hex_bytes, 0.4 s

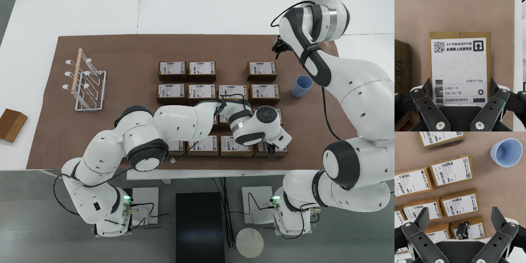R 353 818 632, 0 100 -1, 97 0 -24, 88. L 331 1102 368, 29 96 -2, -2 -1 -100, 85. Camera 1135, -1 93 37, 100 1 0

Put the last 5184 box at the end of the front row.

8008008008008008000007FD7FE7FB8008008007DD
